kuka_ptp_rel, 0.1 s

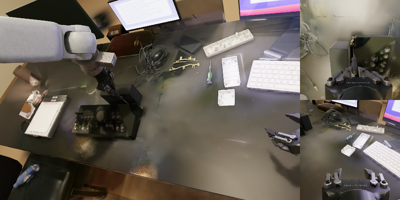R joints -37 -7 -35 125 69 -7 -4, 397 -256 157, 61 48 -64, 62 -79 0, 61. L joints -61 -72 140 -91 -65 24 41, 503 320 161, 4 24 -97, -100 -2 -5, 19. Camera 146 -206 710, 44 48 -76, 23 -88 -41

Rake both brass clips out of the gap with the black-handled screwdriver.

R: GRIP(61.3)
L: PTP_REL {A1 0.07, A2 -0.26, A3 -0.24, A4 0.16, A5 -0.16, A6 0.25, A7 -0.01}
L: GRIP(0.0)
